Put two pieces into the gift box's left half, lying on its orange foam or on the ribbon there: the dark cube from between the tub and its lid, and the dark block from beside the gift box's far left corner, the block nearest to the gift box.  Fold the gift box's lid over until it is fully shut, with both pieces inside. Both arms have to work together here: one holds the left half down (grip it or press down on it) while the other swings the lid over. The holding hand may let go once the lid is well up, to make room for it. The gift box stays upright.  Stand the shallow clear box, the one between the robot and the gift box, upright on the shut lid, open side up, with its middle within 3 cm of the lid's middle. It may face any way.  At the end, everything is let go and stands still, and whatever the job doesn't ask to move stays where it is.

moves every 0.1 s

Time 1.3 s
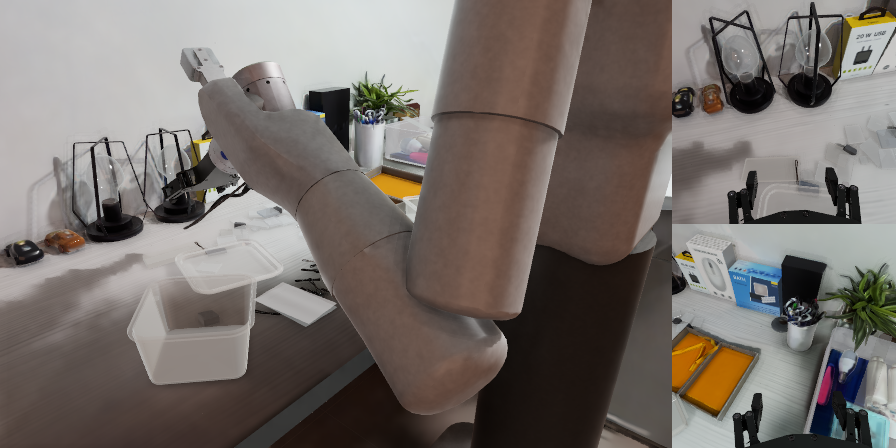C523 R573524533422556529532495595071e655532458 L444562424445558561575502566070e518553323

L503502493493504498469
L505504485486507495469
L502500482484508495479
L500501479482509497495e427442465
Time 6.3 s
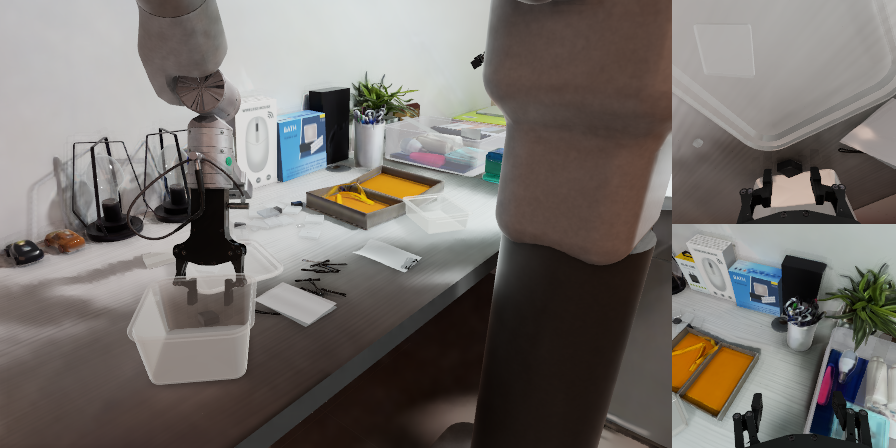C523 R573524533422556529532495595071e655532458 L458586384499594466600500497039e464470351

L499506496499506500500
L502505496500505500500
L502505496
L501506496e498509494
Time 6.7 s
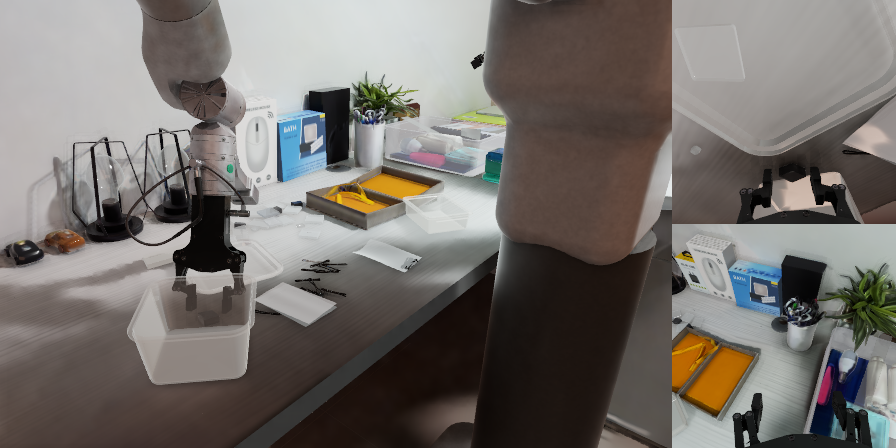C523 R573524533422556529532495595071e655532458 L458588383496594466600501492039e464470351

L501506496e497511494
L502506498
L501504499
L500502499500500500494
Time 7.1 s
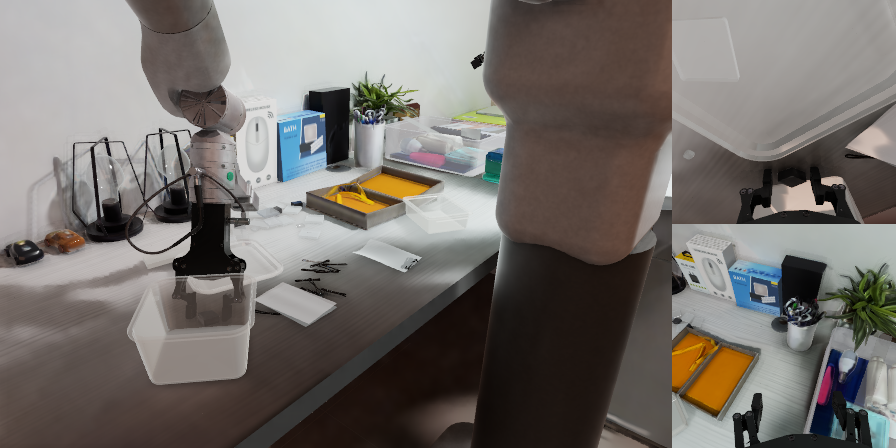C523 R573524533422556529532495595071e655532458 L458590382496594466600501491038e463473350

L500501500500500500494
L501501500500500499487
L500501501500500500487
L500500500500500500487
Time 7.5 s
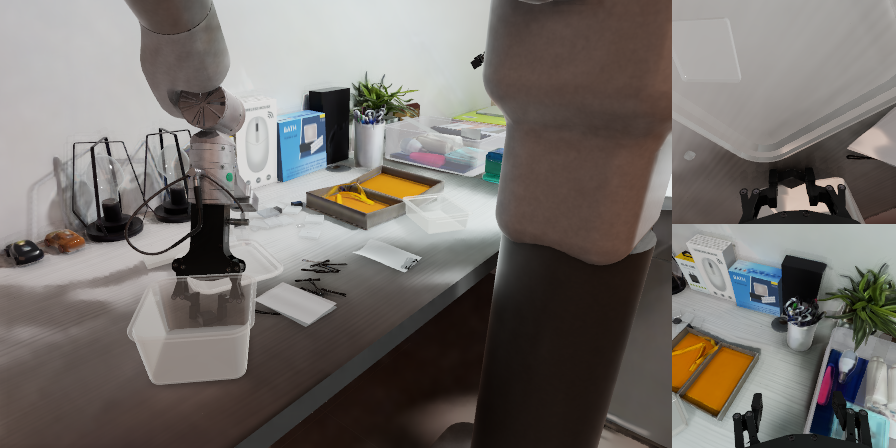C523 R573524533422556529532495595071e655532458 L458590382496594466600501492028e463473350

L501500500500500499487
L501500500500500500494
L500500500500500500494
L500500500500500500494
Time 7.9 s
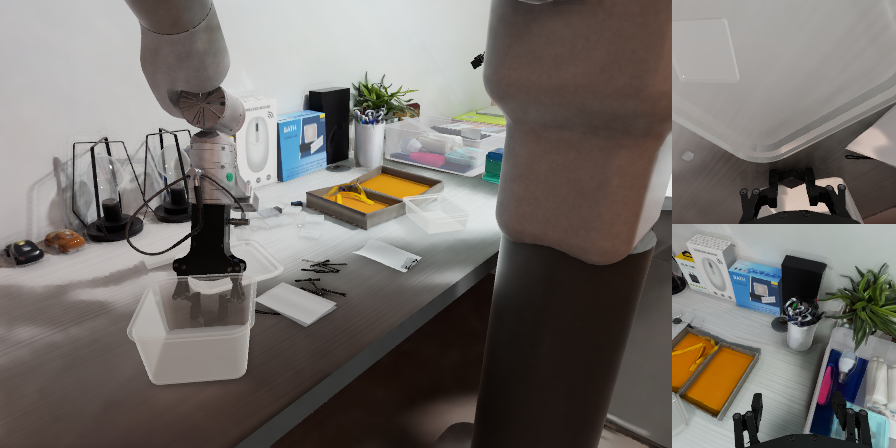C523 R573524533422556529532495595071e655532458 L458590382497594466600500492028e463473350

L500500500500500500504
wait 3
L501489507
L501478513
L501472519
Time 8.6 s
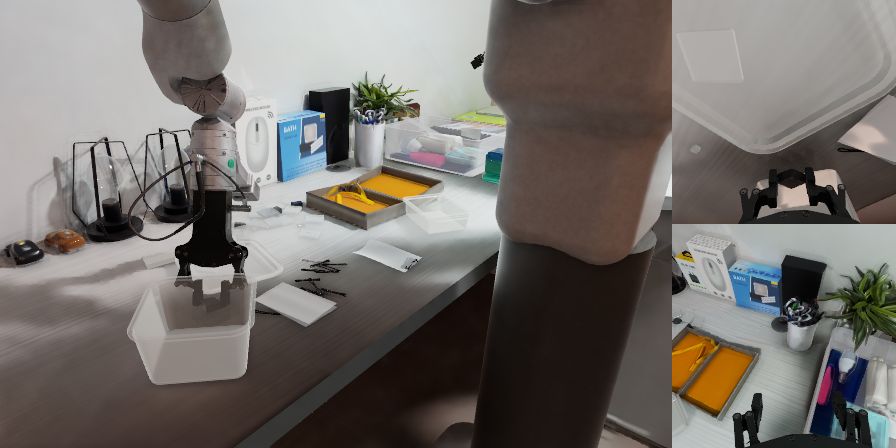C523 R573524533422556529532495595071e655532458 L459585385498594466600500492028e464470352

L500471519
L506478523502501501500
L512485529503502501500
L513490526503503500500
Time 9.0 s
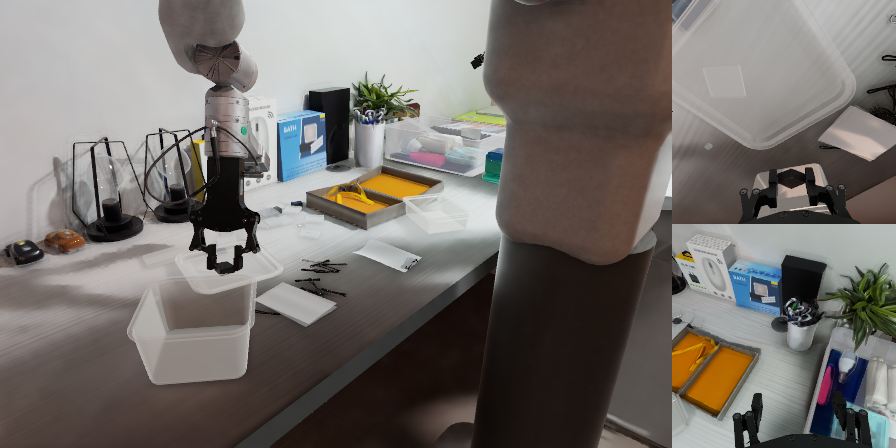C523 R573524533422556529532495595071e655532458 L462578394497595468600500491028e467464358

L515494527504503499500
L518498529505502499500
L521499532505503499500
L514500521503502499500
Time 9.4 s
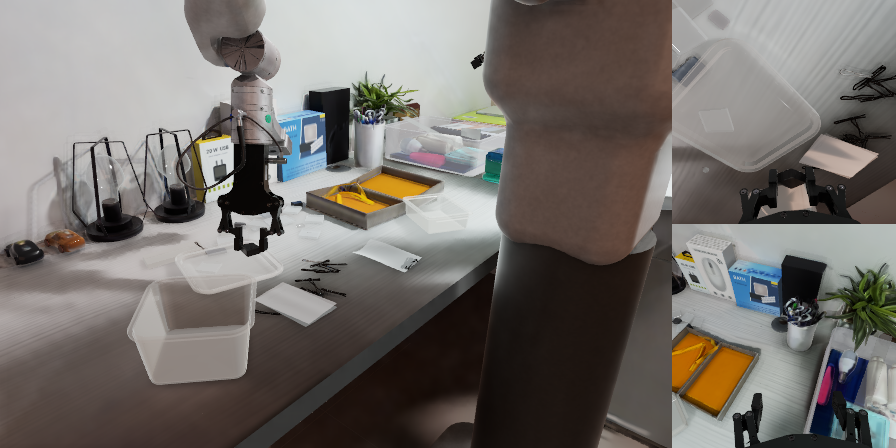C523 R573524533422556529532495595071e655532458 L469576405497597474599499487028e468463363

L514500522503502500500
L517500527504502500500
L522499532505504499500
L514500521503503499500
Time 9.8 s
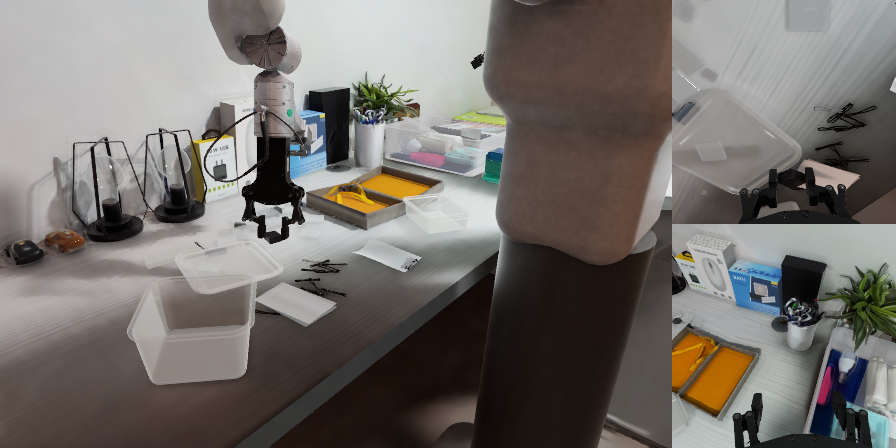C523 R573524533422556529532495595071e655532458 L476576416497598479599499484028e470463369

L514500521503502499500
L517500527504502499500e509495519
L521499532505503499500e511495522
L512498520503502500500
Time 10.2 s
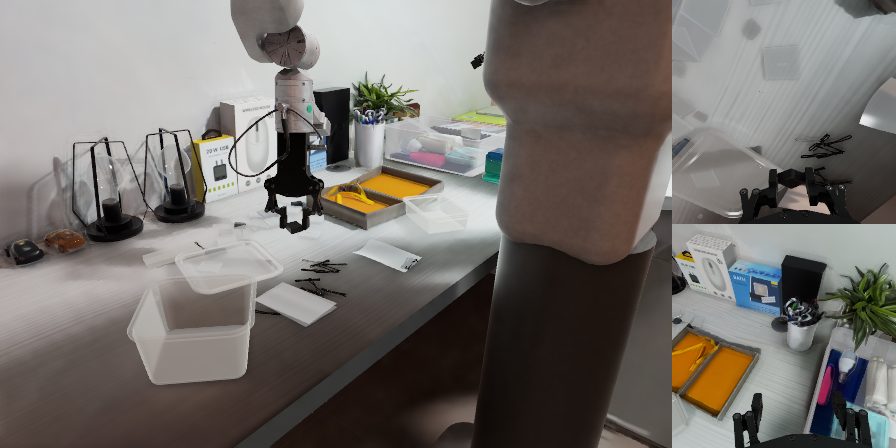C523 R573524533422556529532495595071e655532458 L483576426498599485598499481028e473463376

L513499521504502500500
L517499527505502500500
L522499532505503499500
L514500521503502499500
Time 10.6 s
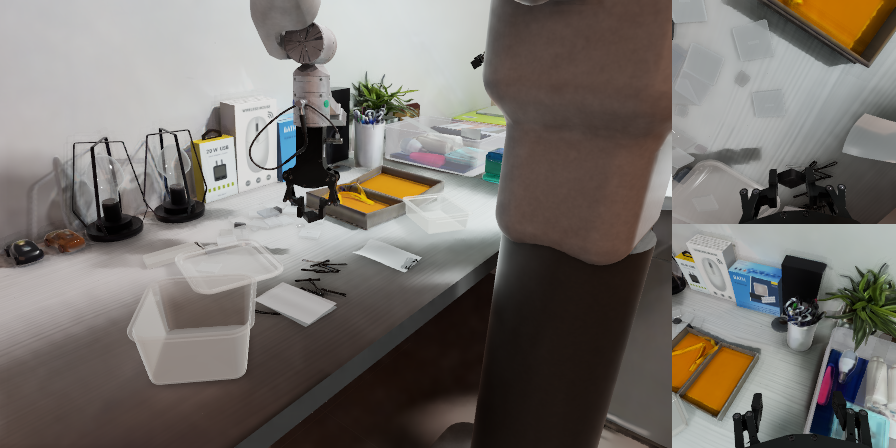C523 R573524533422556529532495595071e655532458 L489576436498600491598500478028e475463382

L515500521503502499500
L518500527504502499500e511501517
L522499532505503499500
L514500521503502499500
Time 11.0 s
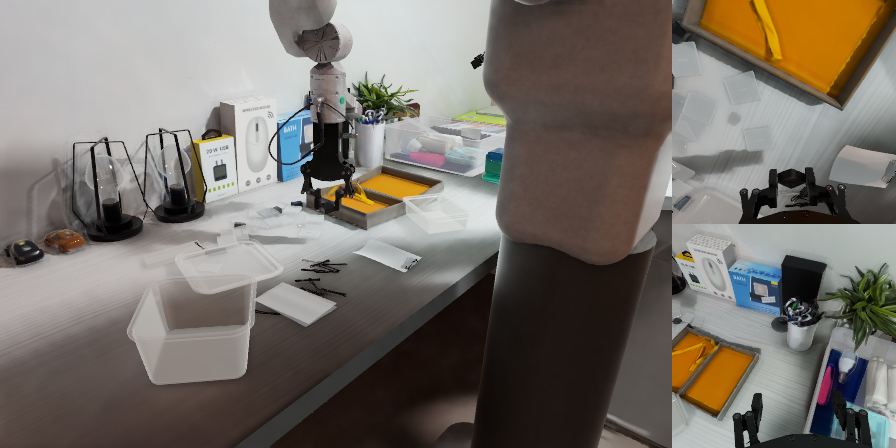C523 R573524533422556529532495595071e655532458 L495576446499600496597500475028e479464388

L515500521503502499500
L518500527504502499500
L523499532505503499500
L515500521504502499500
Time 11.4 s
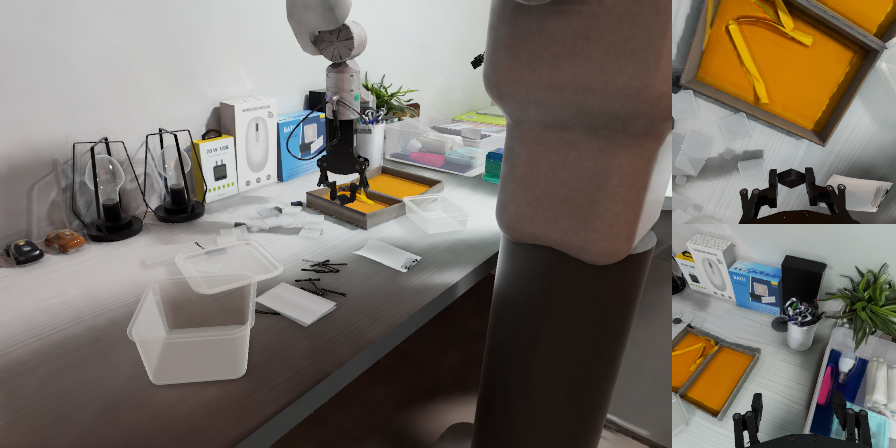C523 R573524533422556529532495595071e655532458 L502576456501600502596500472028e483466393

L514502520
L514503522502501500500
L517503523
L512502515
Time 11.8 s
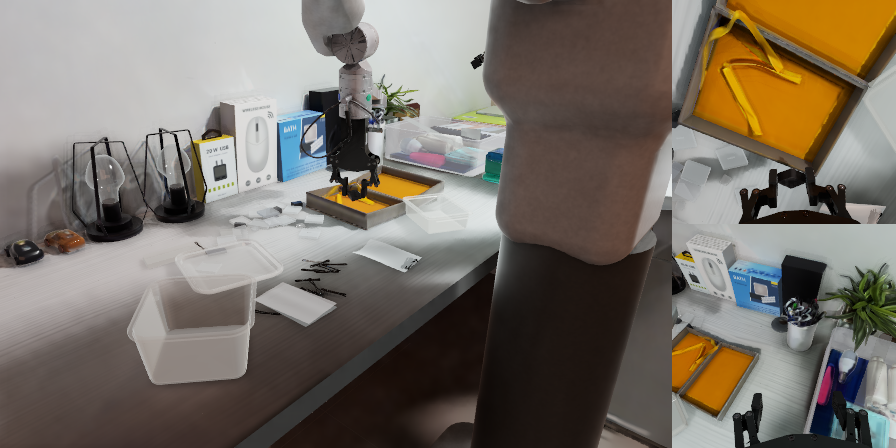C523 R573524533422556529532495595071e655532458 L507576464501600504596501471028e486469398

L509502512e505510507
L507503511e504510506
L507503511
L506502509
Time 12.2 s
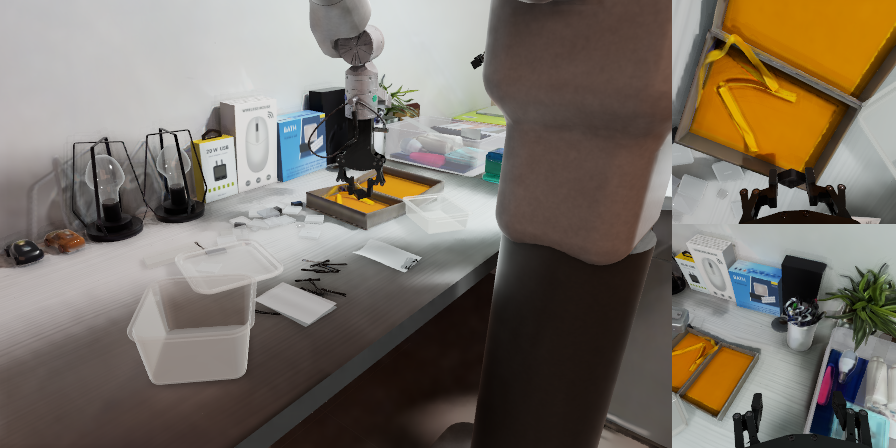C523 R573524533422556529532495595071e655532458 L510577469501600504596500471028e489472401

L505502508
L504502507
L504502506
L504502506
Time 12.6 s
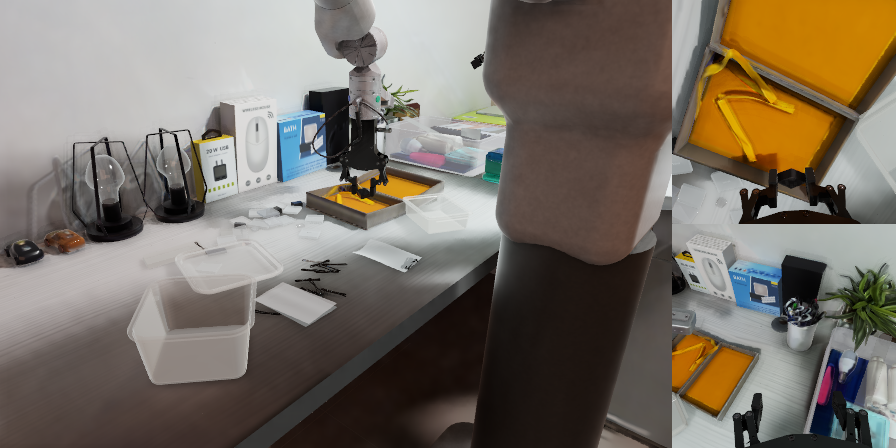C523 R573524533422556529532495595071e655532458 L511578471501600504596500471028e491474403

L504501505
L502500503
hold
hold
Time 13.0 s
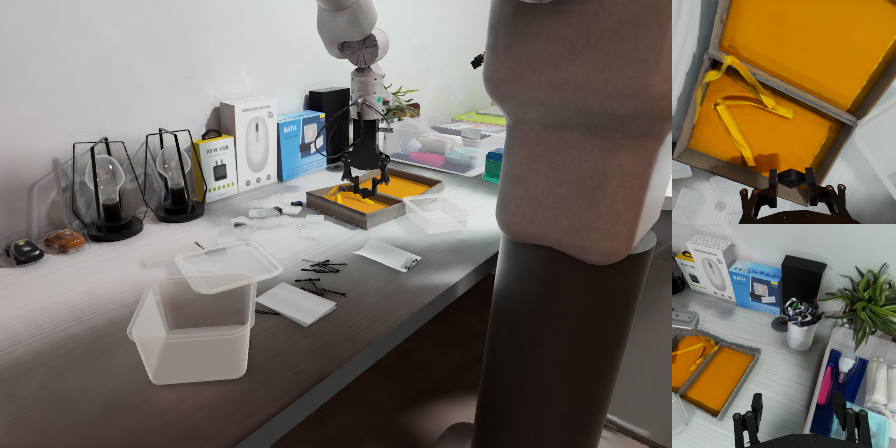C523 R573524533422556529532495595071e655532458 L512578472501600504596500471028e492475404

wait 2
L501507499501500500500
L502512498
L503511496
L502509497
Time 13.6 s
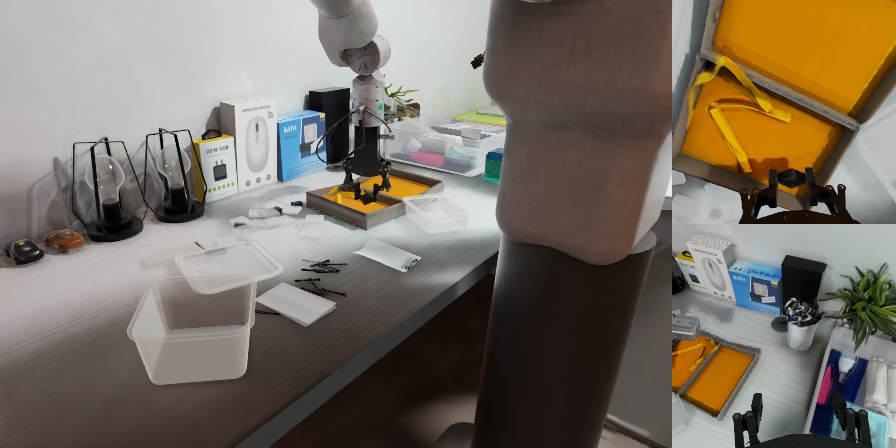C523 R573524533422556529532495595071e655532458 L512582472501600505596501471028e491476405

L502509499
L502509498
L500507499e495509498
L499506500e495510498
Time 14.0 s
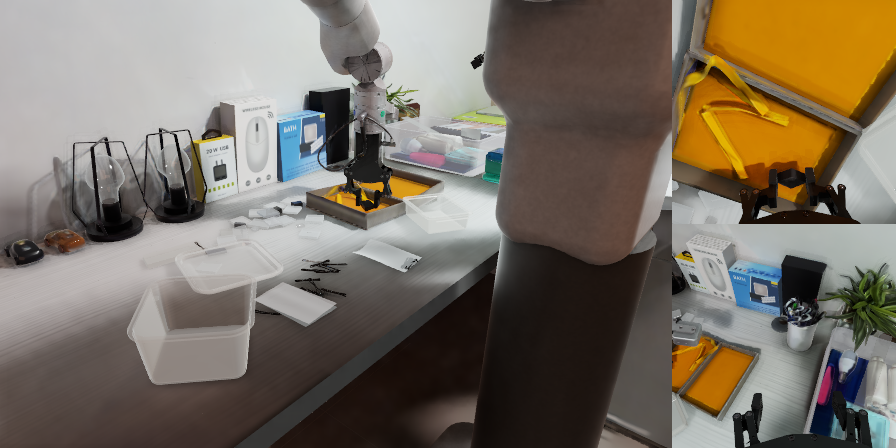C523 R573524533422556529532495595071e655532458 L513584472500600505596501470028e491479405

L501507500
L500505500
L499504500
L498502500501500500514
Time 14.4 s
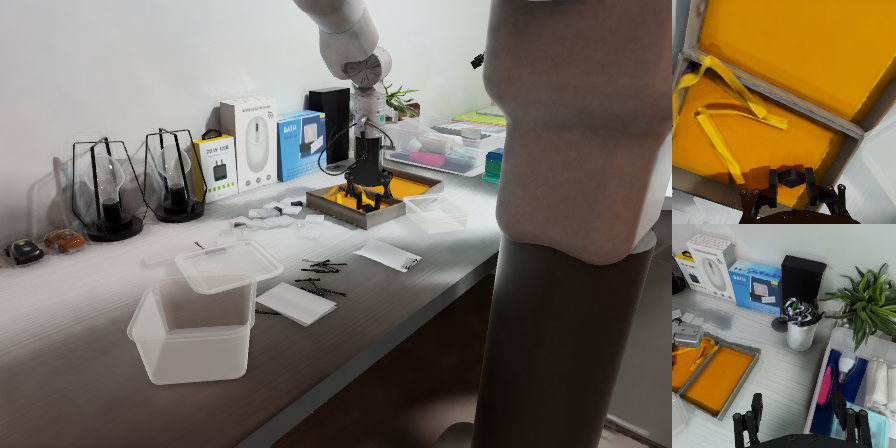C523 R573524533422556529532495595071e655532458 L513586472501600505596500471028e491481405

L499501500501500500511
L499500499500500500507
hold
hold
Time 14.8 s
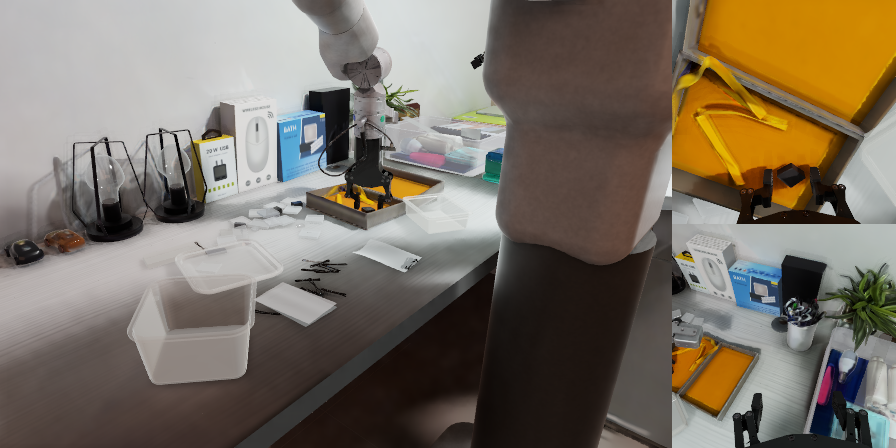C523 R573524533422556529532495595071e655532458 L513586472501600506596500471039e490481404

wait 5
L499493500
L499485500
L494483504501504500494
L488484507501508501494
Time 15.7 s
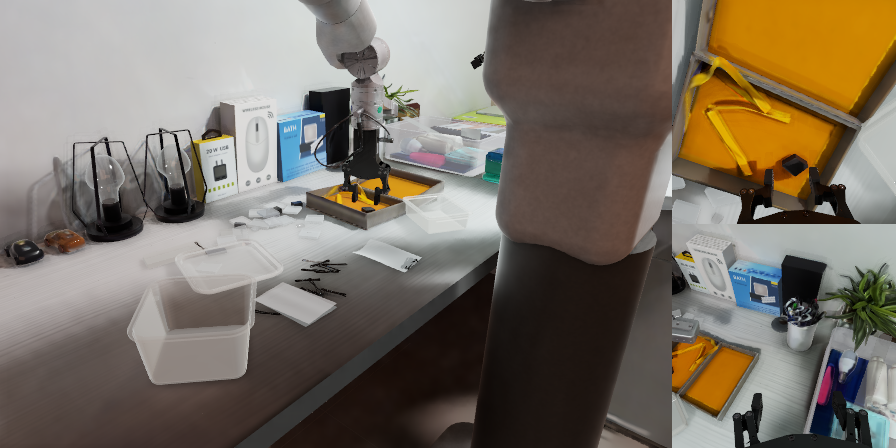C523 R573524533422556529532495595071e655532458 L512582472501600506594501466035e490478404

L478491510501513502488
L470497514502516502491
L467501514501517503495
L467501513501517503500
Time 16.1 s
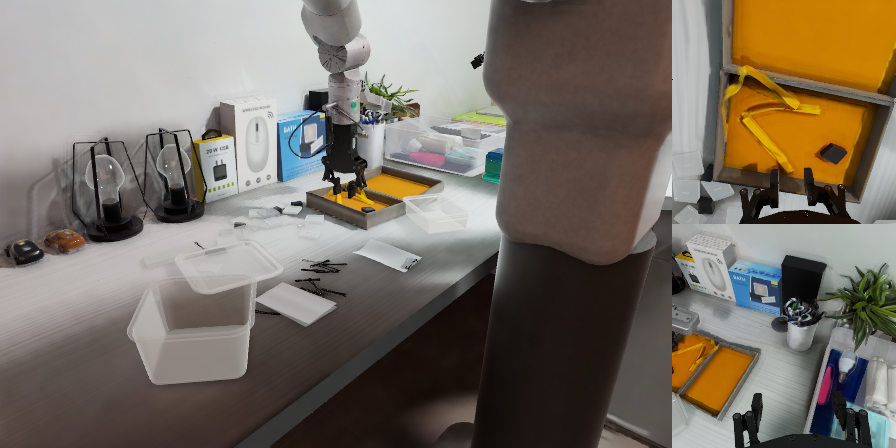C523 R573524533422556529532495595071e655532458 L500581477500600507583504445025e491476404

L467501514501517503500e499510501
L466501514501517504500e496516500
L485502508501509500500
L487502507501508500500
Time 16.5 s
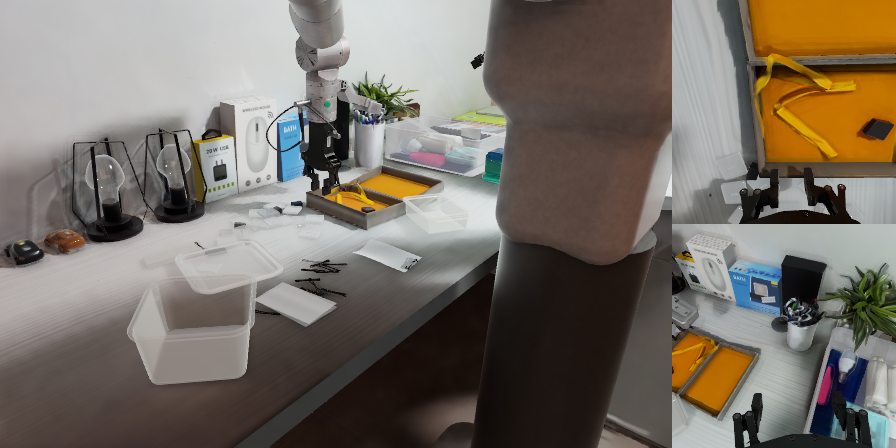C523 R573524533422556529532495595071e655532458 L489581481498600509570508429025e491480405

L482502508501511501500
L479502508501510502500e497516499
L490502505500506501500e494516497
L497502505501504498500
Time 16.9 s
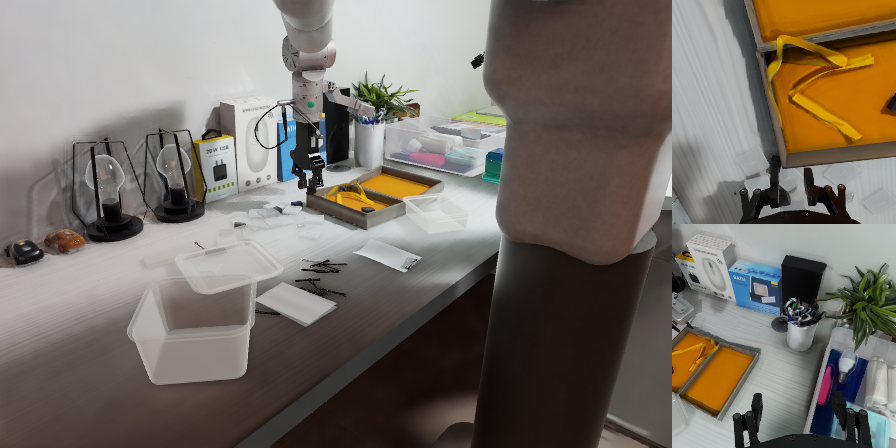C523 R573524533422556529532495595071e655532458 L483581483496599509561510421025e491484405

L494501505501505499500
L491501504501505500500
L493502503500504500500
L495502503500504500500e500511500
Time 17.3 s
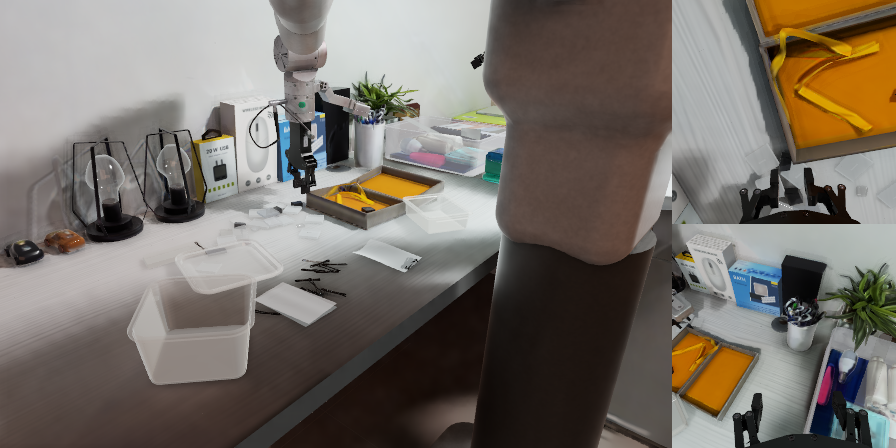C523 R573524533422556529532495595071e655532458 L479581485497599511554511416025e491486405

L494501504500504501500e499511500
L498502504501503499500
L496501503501503500500
L498501502
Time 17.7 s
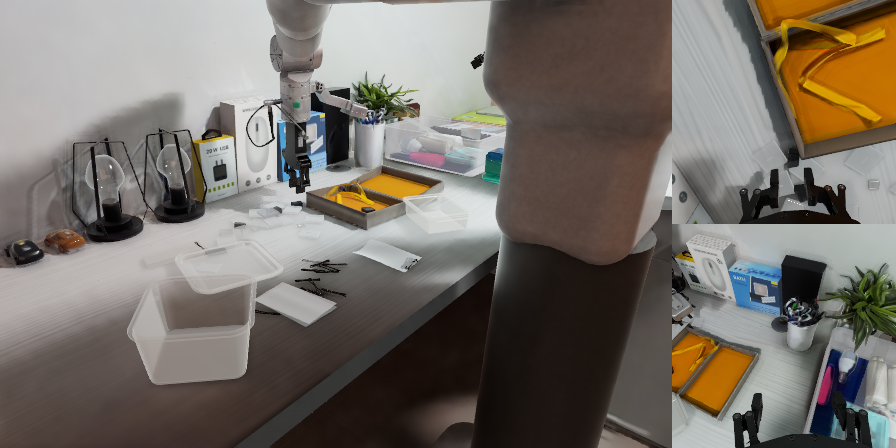C523 R573524533422556529532495595071e655532458 L477581486497599511550511414025e491489405

hold
L502501500
L502501500
L502501500
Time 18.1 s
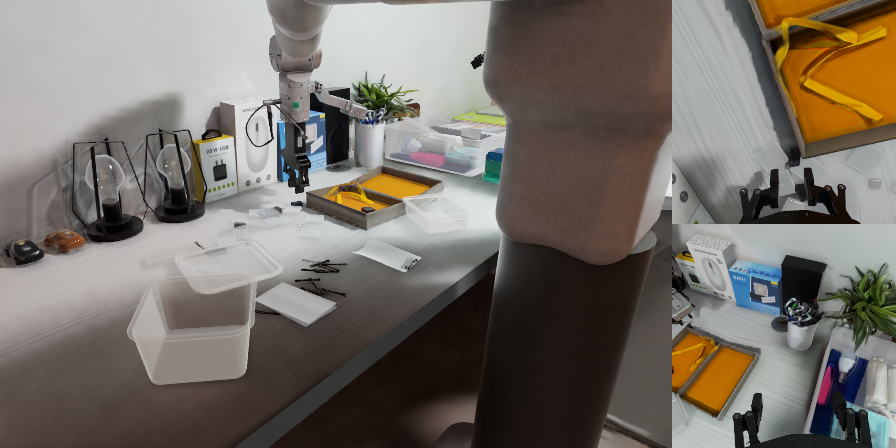C523 R573524533422556529532495595071e655532458 L477581486497599511550511414025e491489405

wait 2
L502507500500502499500
L503513500499503499500
L502510499
L502509500
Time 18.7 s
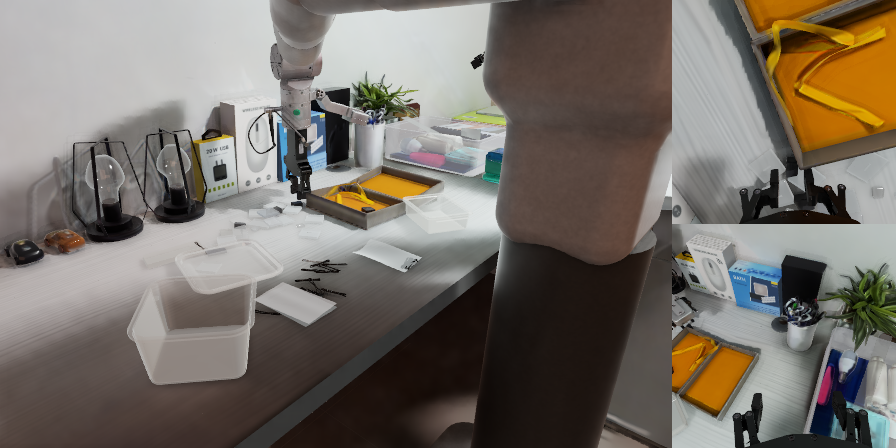C523 R573524533422556529532495595071e655532458 L477585486498599511547510412025e492492406

L500509500
L502510500
L501508500
L502507501
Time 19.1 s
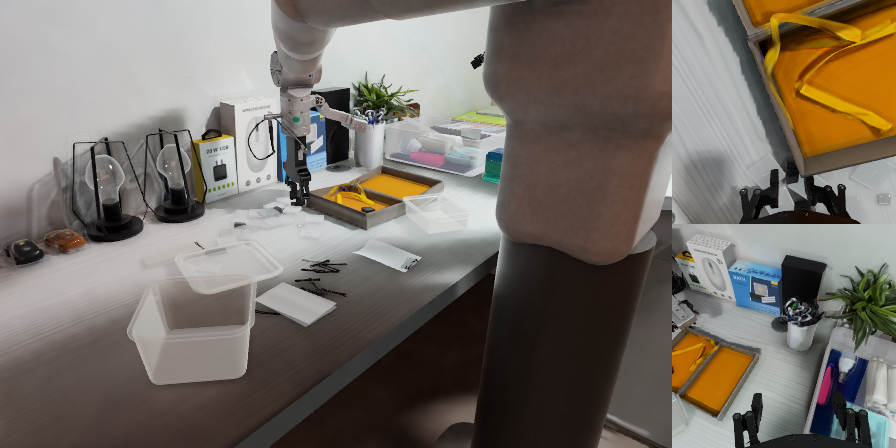C523 R573524533422556529532495595071e655532458 L477588486497599510547510412025e493496406

L502507500
L503506500
L501504500
L500503500
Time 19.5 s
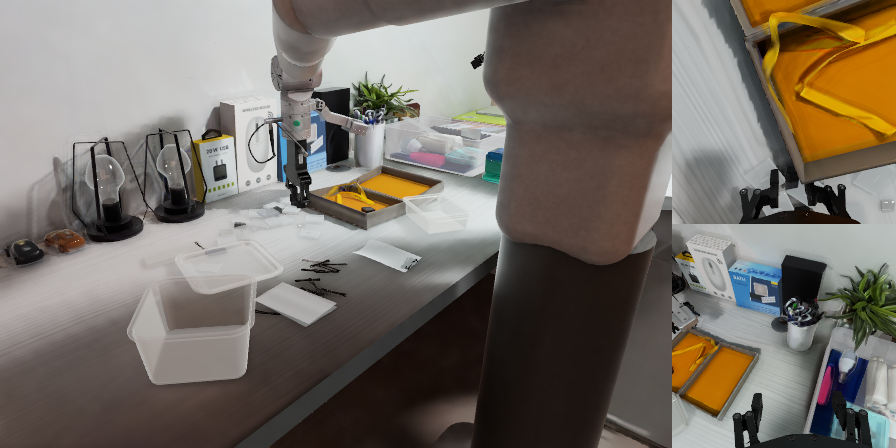C523 R573524533422556529532495595071e655532458 L477590486498599511547510413025e493498406

L501503500500500499492
L501503500500500499492
L502503499500500499486
L502503499500500500488
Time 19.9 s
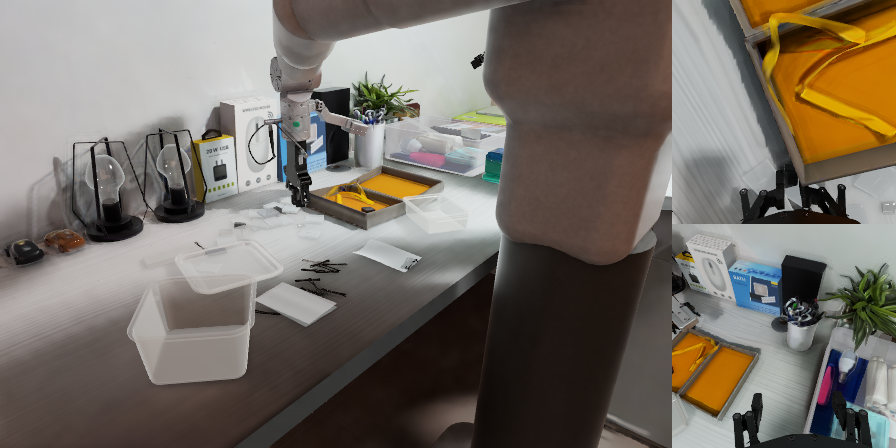C523 R573524533422556529532495595071e655532458 L478590486498599511547510413013e493499406

L501502499500500500490
L500502499500500500491
L500502499500500500495
L500501499500500499495
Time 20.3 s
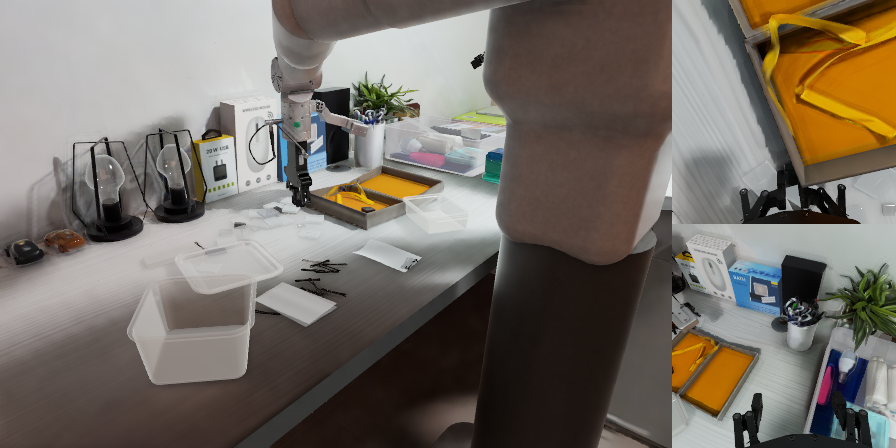C523 R573524533422556529532495595071e655532458 L478590486498599511547511413012e493499405

L500501499500500499495
hold
hold
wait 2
L500489498
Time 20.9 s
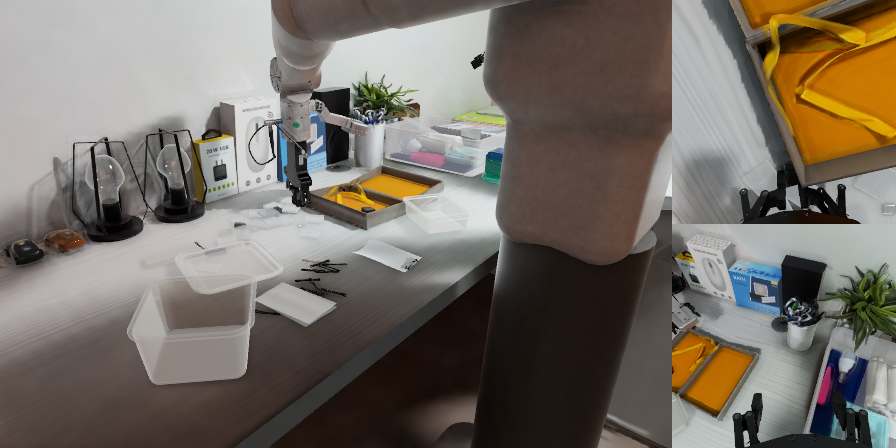C523 R573524533422556529532495595071e655532458 L478590485499599511548510413012e492499405

L501477497
L500468499
L499465501
L511474499501496499490
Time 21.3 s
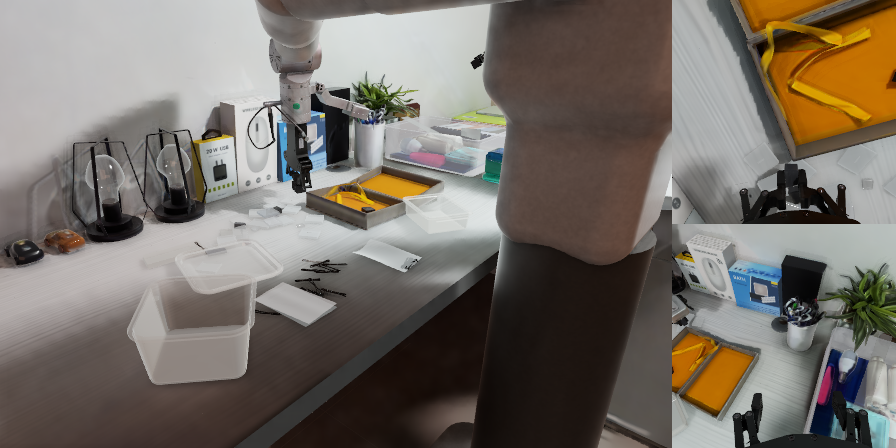C523 R573524533422556529532495595071e655532458 L479581484499599510549509413012e488493402

L524482498501491497490
L534491498501490495490
L536495499501489494490
L524497499501493496490
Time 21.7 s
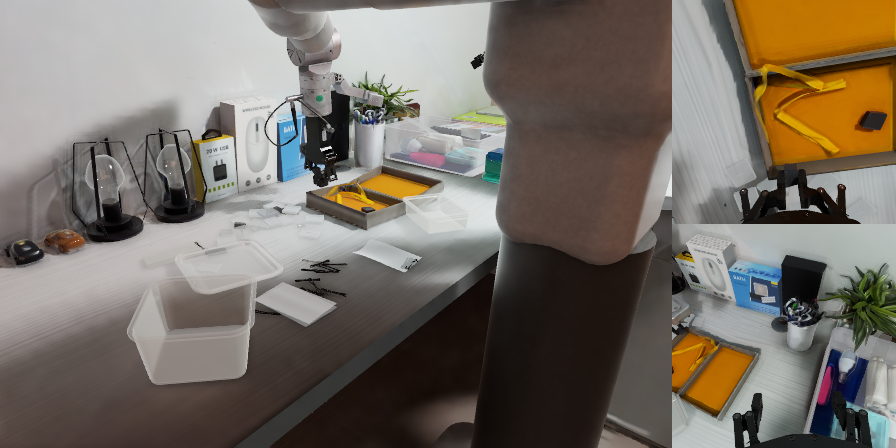C523 R573524533422556529532495595071e655532458 L491578483504599511562506422012e485491400

L525498499500493496490
L531498498500489495490
L526498499501493496490
L522502499501494496490
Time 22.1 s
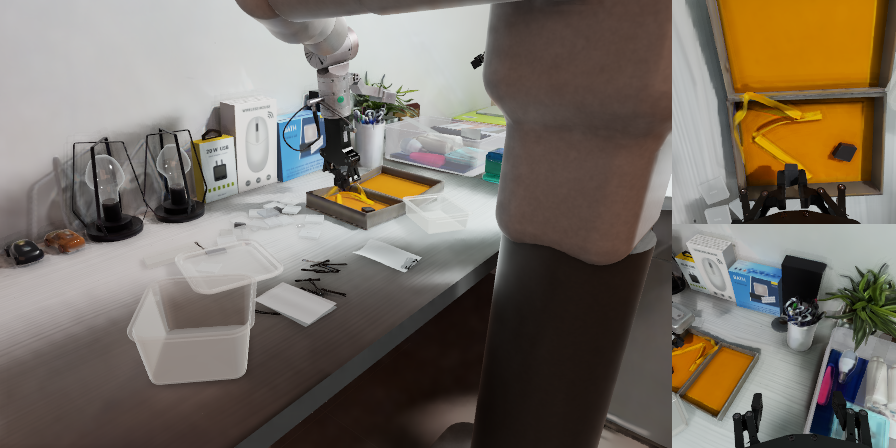C523 R573524533422556529532495595071e655532458 L501578482508599512572503430012e484493399

L520504499501492497490
L523504498500494496490
L514507499500497497490
L504510501
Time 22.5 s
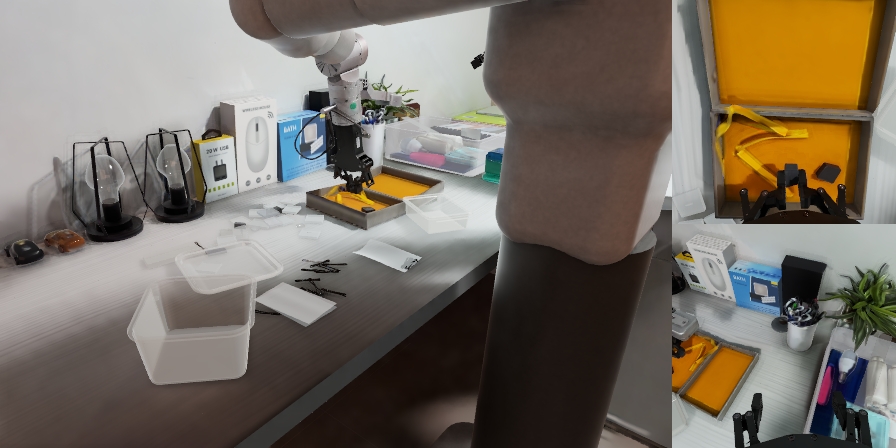C523 R573524533422556529532495595071e655532458 L507582481511599513577500436012e484498399

L502510501
L501507502
L501504502
L500504502
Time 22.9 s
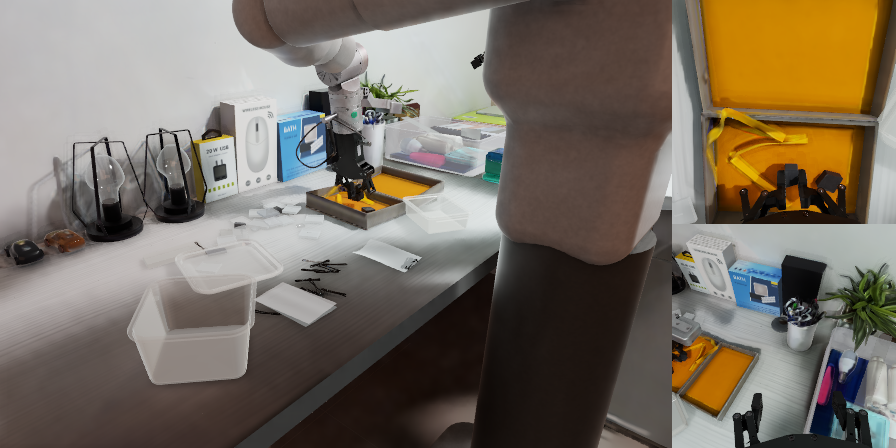C523 R573524533422556529532495595071e655532458 L508585481511599513577499436012e485500399

L499505502
L499506501
L499503502
L499501502
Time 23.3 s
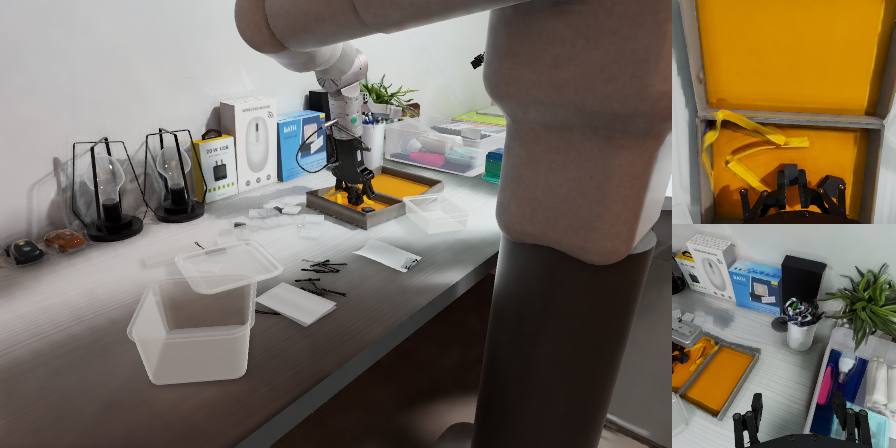C523 R573524533422556529532495595071e655532458 L508587481511599513577499436012e485501399

L499501502
L499500502501500501514
L499499502501500501514
L500498502500500500511
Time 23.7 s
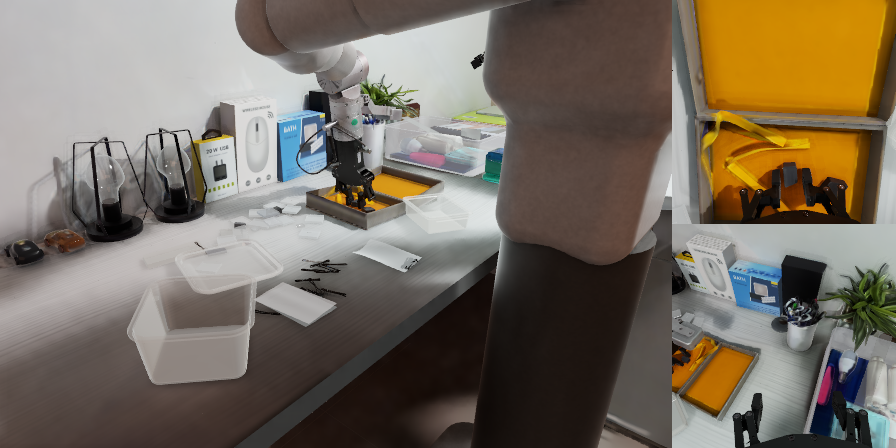C523 R573524533422556529532495595071e655532458 L508588481511599513577500436023e486502399

L500498502
L499498502
L499498502
L499498501
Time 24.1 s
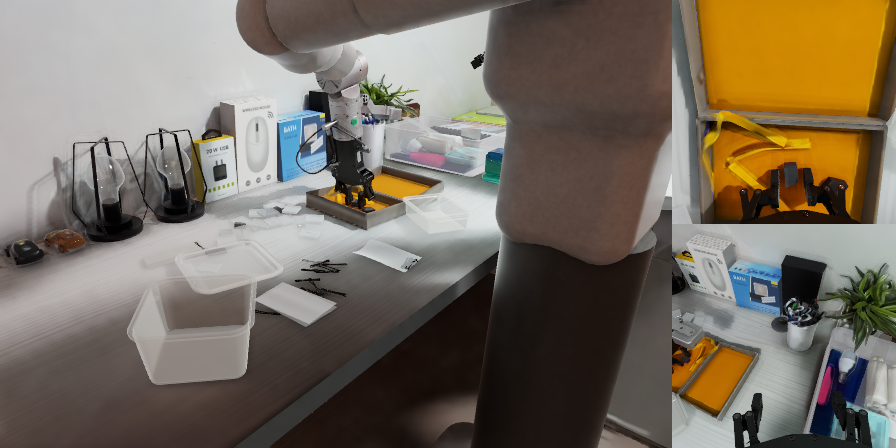C523 R573524533422556529532495595071e655532458 L507588481511599513577500436025e486502399

hold
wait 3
R498500500e500500501
R493500499499499501500e500499502
R486501497498497502500e499498505
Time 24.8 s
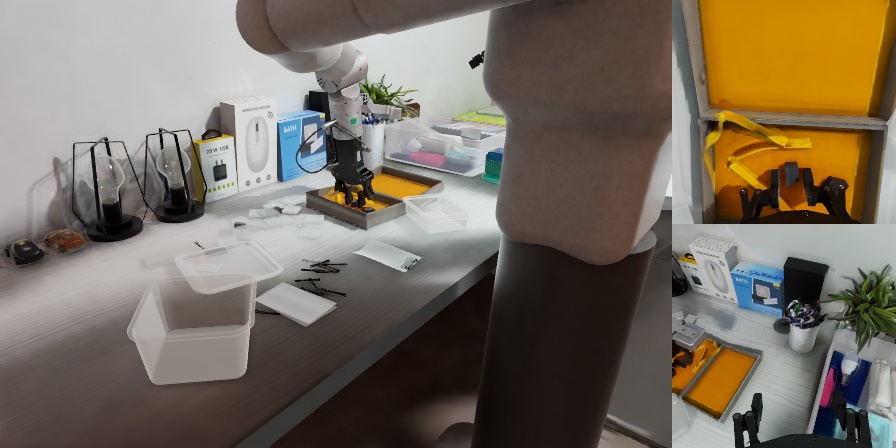C523 R571524532421555528531497595071e655532459 L507587481511599513577500436025e486501399

R480501496498495503500e499497508
R474501494497494504500e498496510
R470502493495494504500e498495512
R467504491494494504500e498494514
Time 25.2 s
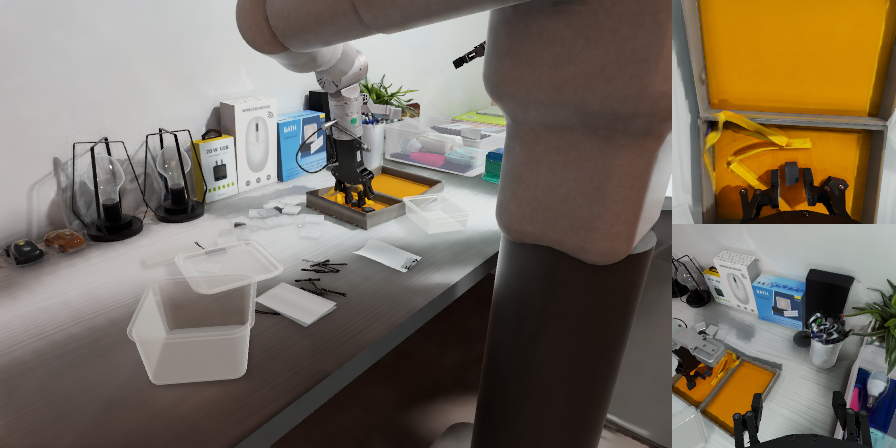C523 R560525529416551518523504597071e654530463 L507587481511599513577500436025e486501399

R466505490493494504500e498493515
R465507488491494504500e497491516
R465509488490494504500e497490517
R466512488489495503500e497489518
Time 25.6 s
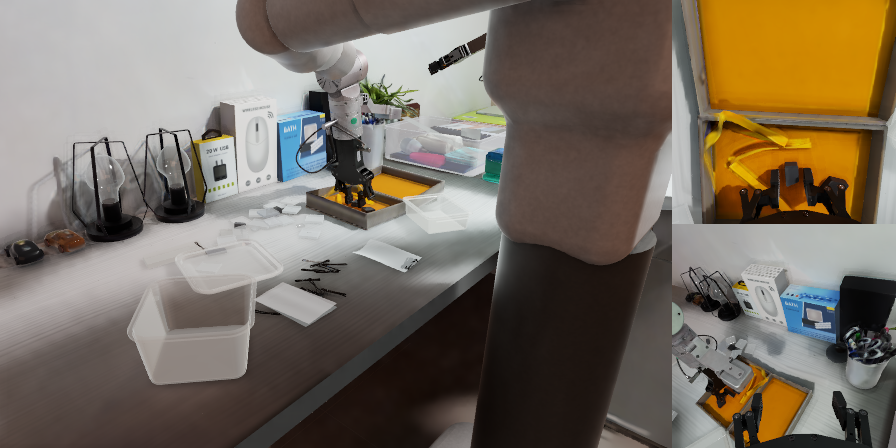C523 R547527524412547506515517597071e653527469 L507587481511599513577500436025e486501399

R469516488488497501500e497488518
R473520488487498499500e498487518
R476523489486499497500e498485518
R481527491486501495500e498485517
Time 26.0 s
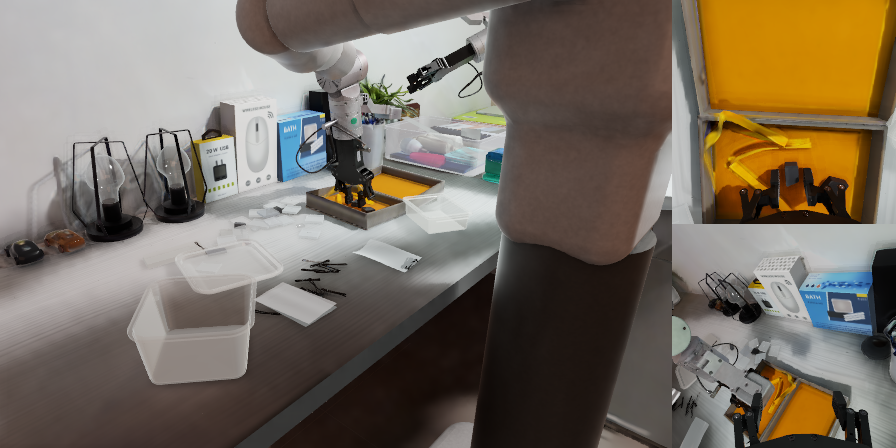C523 R535536518412548492513539591071e652522476 L507587481511599513577500436025e486501399

R486530493486503494500e498485515
R492534494486504492500e499484514
R497536496487505490500e499484513
R502536498487506490500e499484512
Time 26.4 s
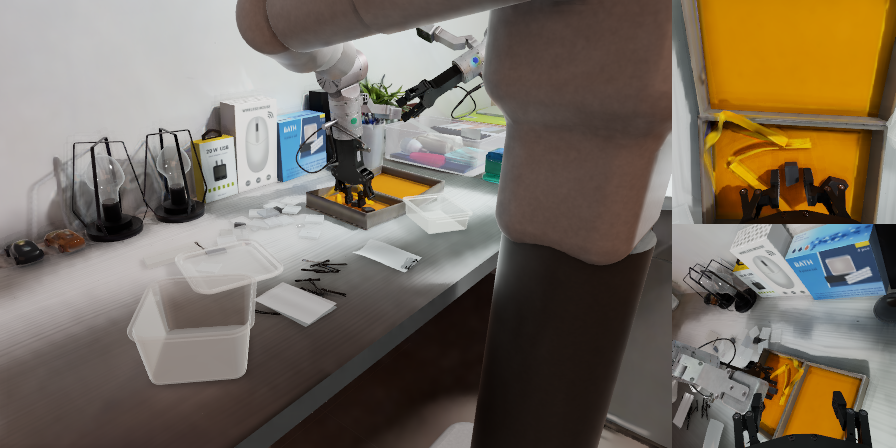C523 R532548515417554488523553581071e651516481 L507587481511599513577500436025e486501399

R507537499488506489500e500484511
R512538500489507488500e500485510
R515534501490507488500e500486508
R517532501491506489500e500487507
